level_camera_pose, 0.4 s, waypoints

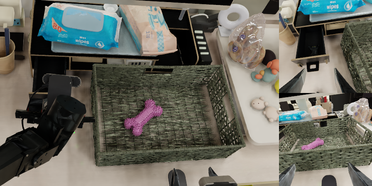R 266 764 282, -15 15 98, 99 10 13, 89. L -57 755 432, -2 56 83, 100 3 0, 49. Camera 898, 15 83 53, 98 -18 0
R566691320485515598599510513089 L486689358498556583600503500049

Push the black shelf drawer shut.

L479695360492554584600500509050
